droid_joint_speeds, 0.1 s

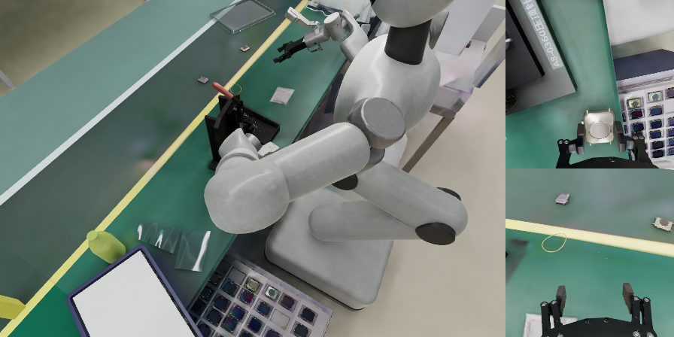R joints -6 12 25 -117 -16 54 53, 457 -331 477, 78 20 -59, 25 -97 0, 71. L joints 72 120 -32 -121 -26 34 -34, 262 266 359, 0 -4 -100, -99 15 -1, 38. Camera 9 662 1231, 28 -48 -83, -86 -50 0

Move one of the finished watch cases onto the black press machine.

[0.00, 0.00, 0.00, 0.00, 0.00, 0.00, 0.00, 0.00, 0.16, 0.07, -0.05, 0.08, -0.01, -0.01, 0.11, 1.00]
